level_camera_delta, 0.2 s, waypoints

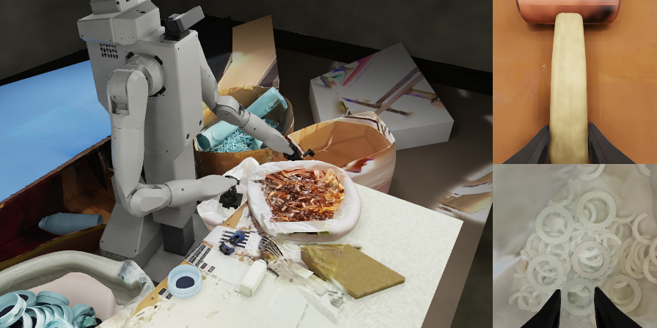R -66 1395 1673, 5 92 38, 98 3 -21, 28. L 333 1495 2110, 51 84 18, 34 0 -94, 33. Camera 1222, 0 56 83, 100 0 0

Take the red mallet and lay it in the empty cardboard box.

R524526508500499499497 L500500500500500500527
